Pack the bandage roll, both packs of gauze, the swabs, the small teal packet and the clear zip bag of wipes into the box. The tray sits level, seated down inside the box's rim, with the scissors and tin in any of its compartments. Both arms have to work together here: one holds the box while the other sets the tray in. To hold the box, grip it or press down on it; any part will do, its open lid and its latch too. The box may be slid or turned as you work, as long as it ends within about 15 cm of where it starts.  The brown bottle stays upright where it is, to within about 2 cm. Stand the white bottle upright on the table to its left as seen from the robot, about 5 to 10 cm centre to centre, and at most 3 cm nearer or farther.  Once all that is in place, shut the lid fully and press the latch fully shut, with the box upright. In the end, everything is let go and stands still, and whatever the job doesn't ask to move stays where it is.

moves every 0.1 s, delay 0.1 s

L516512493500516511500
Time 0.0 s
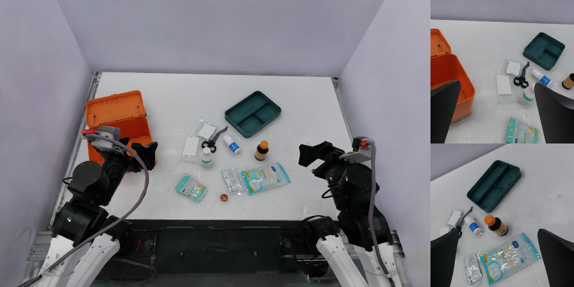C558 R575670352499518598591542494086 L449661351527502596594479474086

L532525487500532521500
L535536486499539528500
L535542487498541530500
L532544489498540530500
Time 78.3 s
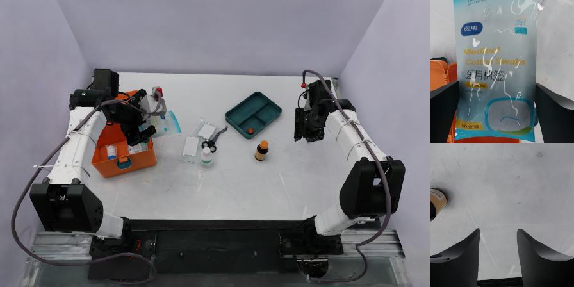C558 R580703382503591541600499493038 L445680375554576536531522407083

L432502501500503501490
L436511504501500501490
L442518506502498501490
L463530503501498500490
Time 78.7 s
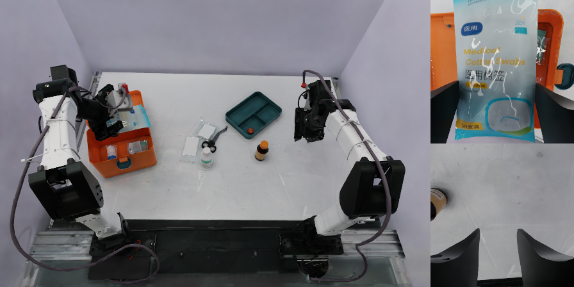C558 R580703382503591541600499493038 L418681380548577542534528410083

L479537503502497499490
L496545500
L502548499499498497490
L503543501500498497490
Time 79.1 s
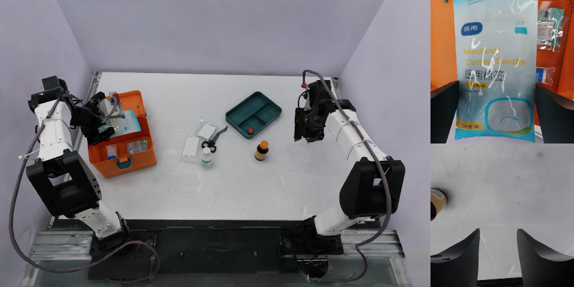C558 R580703382503591541600499493038 L412692381546577543535529411083

L504541503
L505543503500498497490
L506547503499498497490
L508549501497499496490
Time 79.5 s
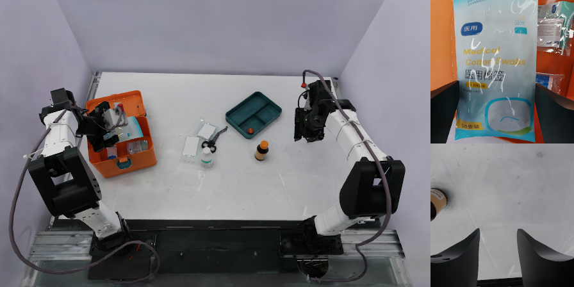C558 R580703382503591541600499493038 L412704384546575548535534413083

L509555496493498496490
L509554488489498495490
L509551482486498496490
L507545479486497496490
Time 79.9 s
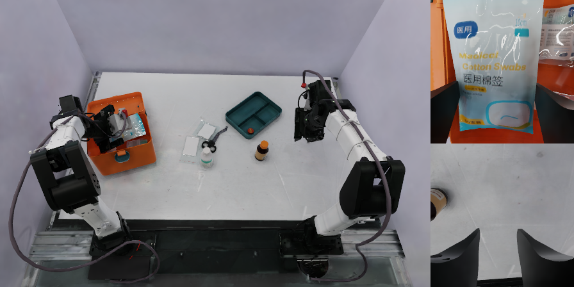C558 R580703382503591541600499493038 L413712388548573549534537413083

L504534482489497498490
L500523490497497500514
L498520495501497502500
L499522495503497502500
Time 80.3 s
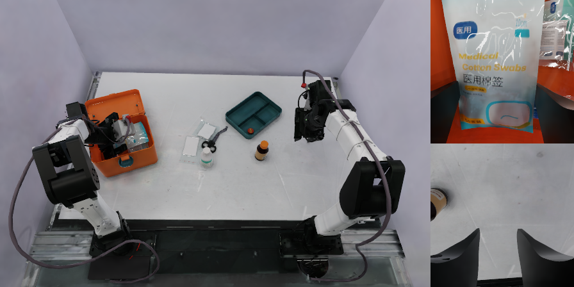C558 R580703382503591541600499493038 L414721386549575545534532412084

L499520496505497503500
L500516494505498503500
L500513492504498503500
L502509489501498501500
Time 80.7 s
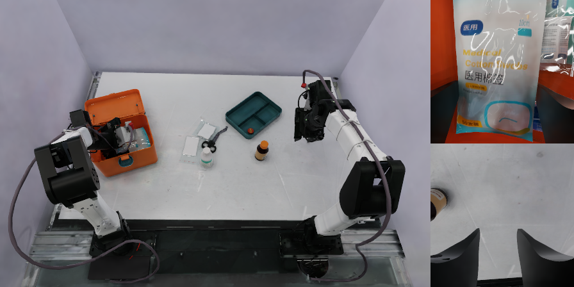C558 R580703382503591541600499493038 L414726386547573550535537414085

L503508486498499501500
L503508485497500500500
L503508485497500500500
L503508485497500500500
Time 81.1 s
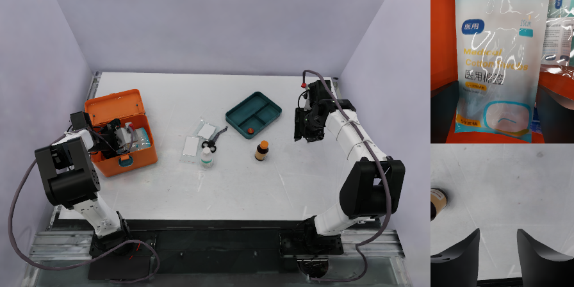C558 R580703382503591541600499493038 L414726386546572552536539415084

L503508485497500500500
L503508485496500501500
L503507485496500501500
L503507486496500501500
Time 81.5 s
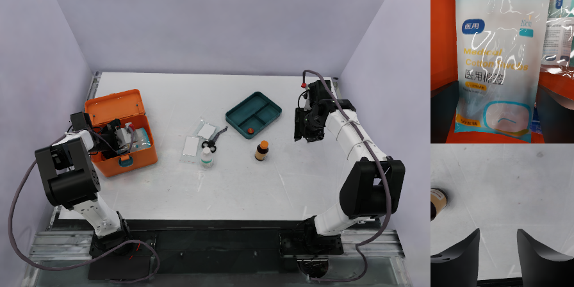C558 R580703382503591541600499493038 L414727386546572552536539415084

L502507489496500500500
L501506492496500500500
L500505493497500500500
L500505494497500500500
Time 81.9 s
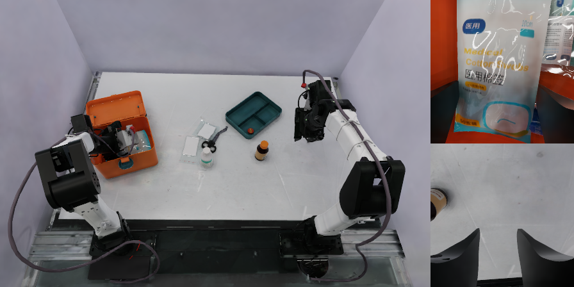C558 R580703382503591541600499493038 L415727384545572552535539415085

L500504495497500500500
L501503496
L501502498
hold
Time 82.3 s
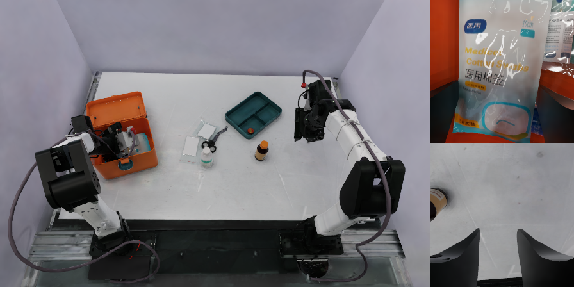C558 R580703382503591541600499493038 L414728383545574550534537414085

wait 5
L501499501
hold
L501499501
L501499502
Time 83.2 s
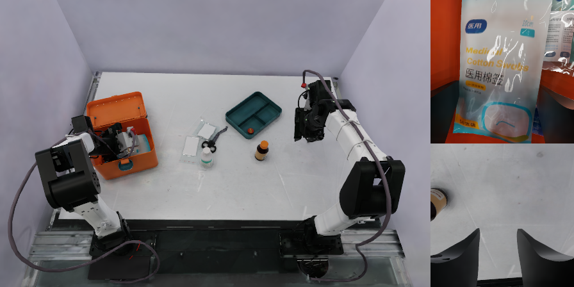C558 R580703382503591541600499493038 L414728382545575549535536414085

L501498502
L501498502
L501497502
L501497502
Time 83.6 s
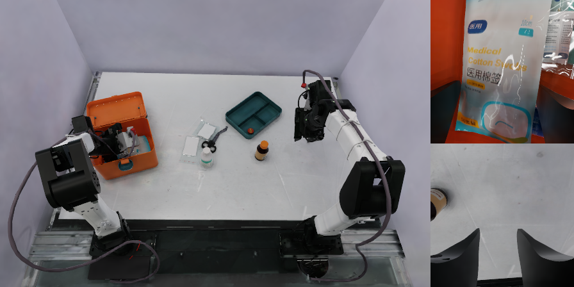C558 R580703382503591541600499493038 L414729382545575549535536413085

R481499497500495501538 L505489494497501497500
R462498494501491501538 L509480486492501494500
R443496490501485501527 L510463481490501493500
R432495487502482501500 L509448479489502493500
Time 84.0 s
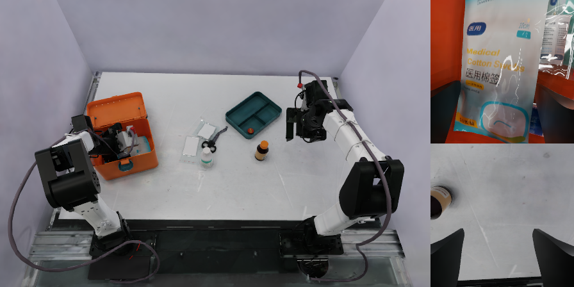C558 R572703382499591541600500502076 L416726380548576544536529411085

R432494486502482502500 L506433475488502494500
R434493486503483502500 L502426471487502494500
R434491487503483501500 L497426477490501496500
R433490489504483501500 L496430482494500498500
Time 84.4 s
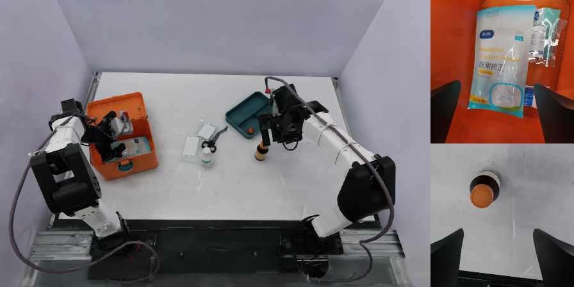C558 R550703376489591540597501525076 L416706378552576538537520409085

R432489492504483501500 L497441490499500500500
R433493492503483501500 L497450497502501502500
R433495492503482501500 L496468499504501502500
R432494492503482501500 L495480502505501503500
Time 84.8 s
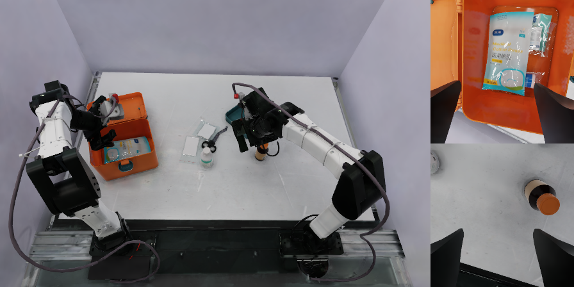C558 R528700372479590539589501546076 L415690378552576539537521409085

R427496495505479503500 L496491500503500502500
R423499498507476505500 L496493500503500503500
R433516500508474505500 L496493501503500503500
R443529502509472506500 L496493501503500503500
